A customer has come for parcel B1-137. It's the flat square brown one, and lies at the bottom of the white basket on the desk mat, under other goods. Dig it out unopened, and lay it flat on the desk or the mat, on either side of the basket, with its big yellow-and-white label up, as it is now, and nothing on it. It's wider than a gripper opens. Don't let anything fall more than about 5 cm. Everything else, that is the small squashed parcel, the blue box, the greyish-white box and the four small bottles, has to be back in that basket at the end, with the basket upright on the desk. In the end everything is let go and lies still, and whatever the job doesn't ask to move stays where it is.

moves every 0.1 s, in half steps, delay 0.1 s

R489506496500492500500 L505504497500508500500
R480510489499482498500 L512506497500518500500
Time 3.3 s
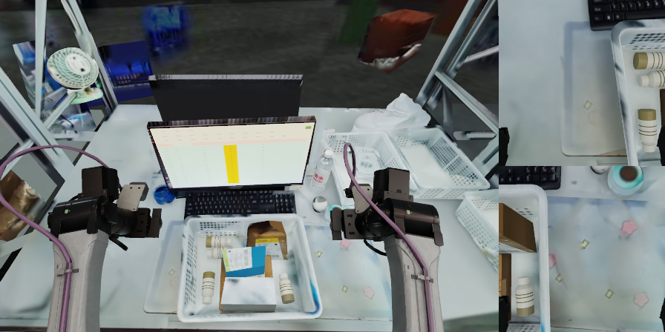C547 R567645333498589545600502501090 L431646336502589545600499497090

R463516482499470498500 L521512493500532500500
R450516477501460497500 L531518490499542498500
R437516474501450497500 L535520486501550497500
R436518475501448497500 L539518484501554497500
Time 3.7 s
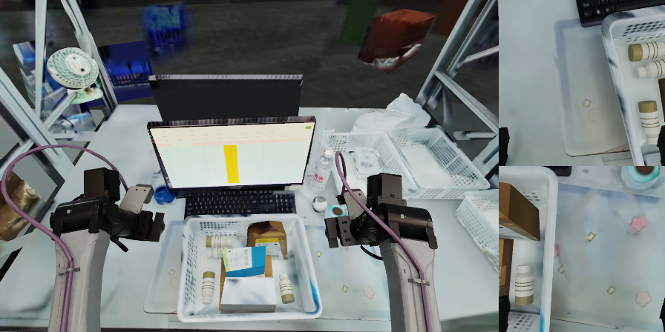C547 R562648330494591542599500513090 L434648336507590543599500484090

R436520475502446499500 L541516483503556497500
R437522472500446500500 L543514483503558497500
R435520473500444500500 L544516480503560497500
R432520472502444499500 L545518477500560496500
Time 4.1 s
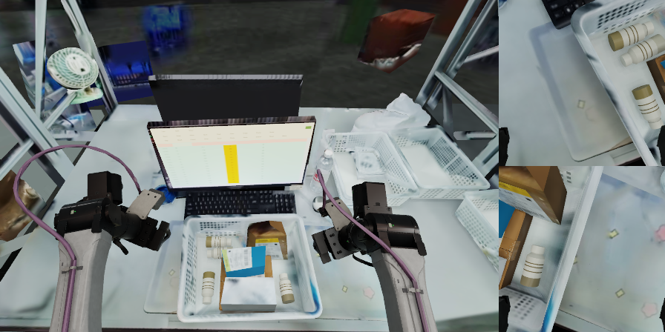C547 R554653326486591538593499538090 L438651335518590541591500459090

R433522469500444500500 L546520475500560496500
R435522468500446500500 L546522476497560495500
R436520470500446500500 L548526476497560493500
R436522470500446500500 L546526476495560494500
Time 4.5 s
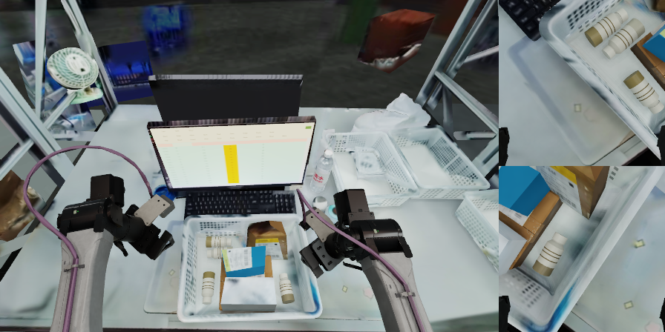C547 R544657322478592531579498561090 L442653333527589536578502437090

R437522469498446501500 L550526475495560494500
R437522467499446503500 L552524474495562494500
R437522467499446503500 L551524472495560494500
R437524467498446501500 L550524470494560492500
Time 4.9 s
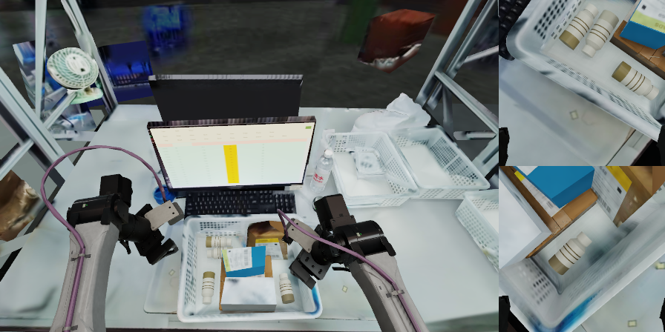C547 R535661318473593523560498580090 L447656331535590527557502418090

R437522467498448501500 L549524469494560492500
R438524467496448502500 L549524469494560492500
R442526469495452503500 L545520468493552490500
R450524472494456501500 L539516469491544491500
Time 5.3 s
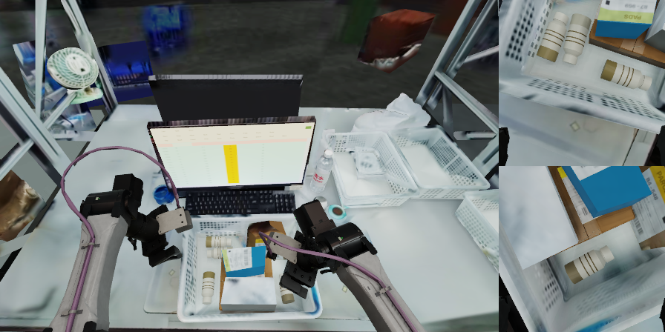C547 R526665313469594515537497593090 L452660330540590517532503405090

R456518476495462503500 L533512472491534491500
R469512481496474502500 L526508475491524491500
R476510480495478504500 L522504477491518491500
R477510480495480503500 L520504477491514491500
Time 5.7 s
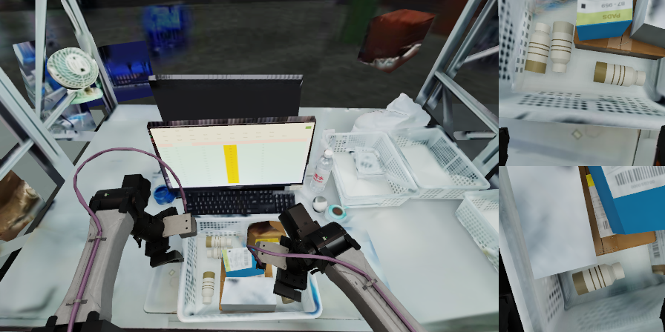C547 R520668311468594509521498598090 L455661329542590510517503402090

R476510480495480503500 L520502477491512491500
R476510480494480501500 L520502477491510491500
R478510481495484503500 L519502478489508490500
R480510481495484503500 L519502478489506490500
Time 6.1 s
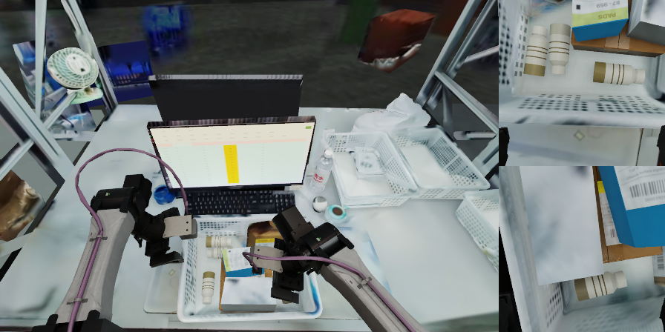C547 R518669310468595506513498599090 L455662329542590509513504401090

R480510481495484503500 L519502478489506490500
R485506483492486502500 L517502479489504490500
R489506485492490502500 L516502482490504492500
R492504488493494503500 L509502487493502494500
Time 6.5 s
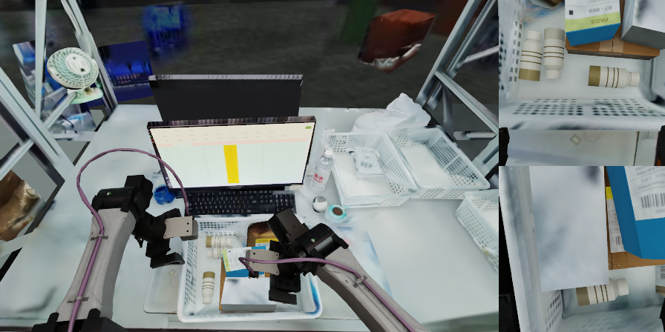C547 R516670309468595504508498600090 L457662328545589506511501401090

R494500487495494503500 L506502493
R494498487495494503500 L503502497
R494500487495494503500
R494500487495496503500
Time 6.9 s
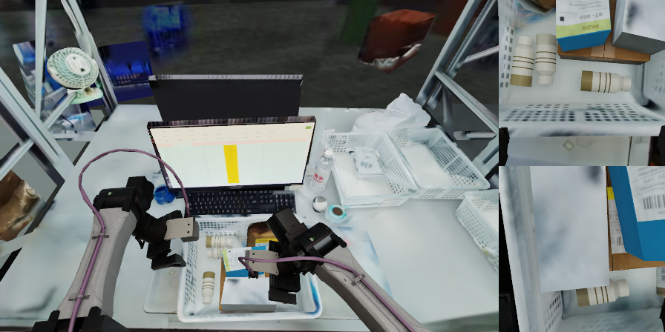C547 R515670309468595504506498600090 L458662326547588504511499401090

R497500488495498503500
R500500491
R501500493
R503500497
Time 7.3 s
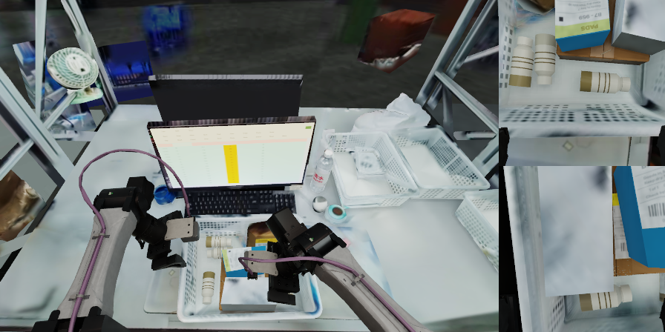C547 R514670308466594502505500600090 L458662326547588503510498401090

hold
hold
hold
hold
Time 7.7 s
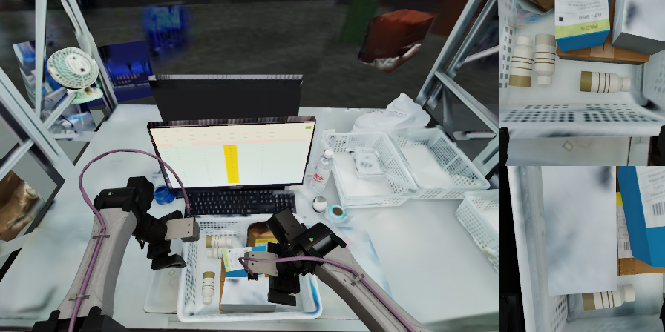C547 R515670307467594501505501600090 L458662326547588503510498401090

R485522500502498499500
R467544500
R453568498500496500500
R446572507
R455556516508504503500
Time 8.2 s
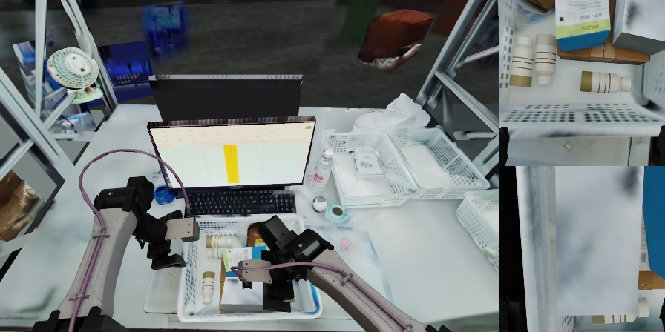C547 R511678304468595496500505600090 L458662326547588504510499401090

R457546522511504504500
R464540523511506504500
R468540521510506502500
R478530519510506502500
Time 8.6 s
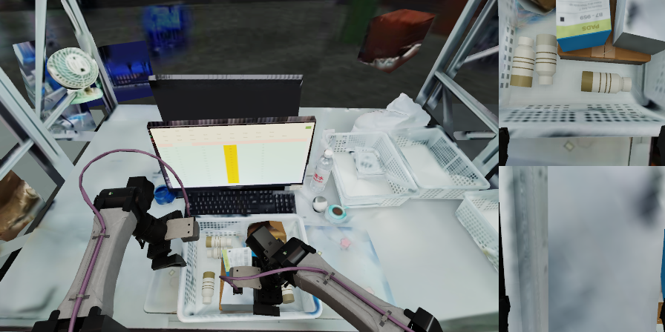C547 R505686304468595496499504600090 L458662326547588504510499401090

R482526517508504503500
R483528516505504502500
R485526516505504502500
R486522513507504501500
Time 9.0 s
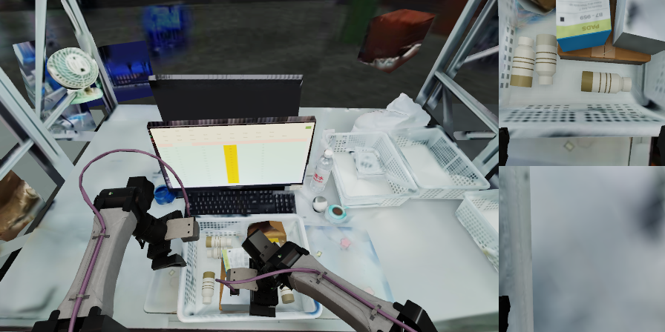C547 R503690305468595497500503600090 L458662326547588504510499401090

R487520510507504501500
R490514511507504501500
R492516510
R493518510
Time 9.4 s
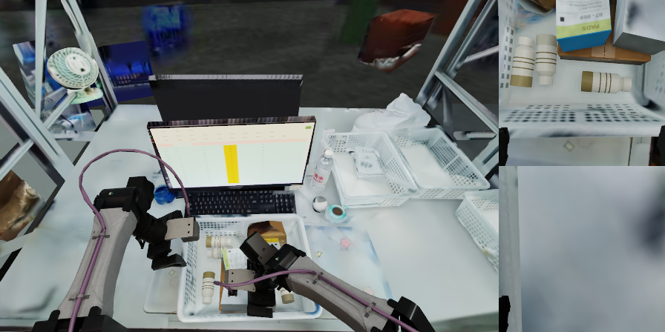C547 R502692305467594498500502600090 L458662326547588504510499401090

R495518509
R496514506504502498495
R498510505502502499495
R498508505502502499490
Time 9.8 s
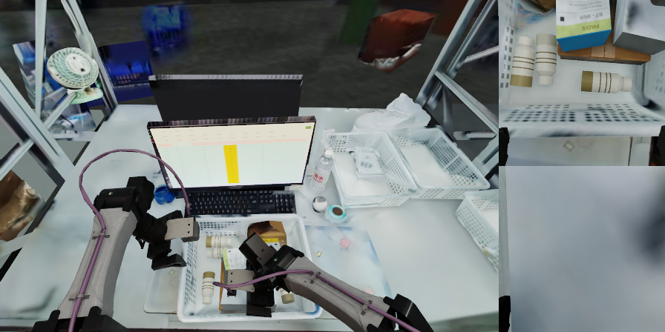C547 R501694306467594498500502600087 L458662326547588504510499401090

R499506507504502498490
R499504507504504498490
R500504504502502499490
R501504502502502499490
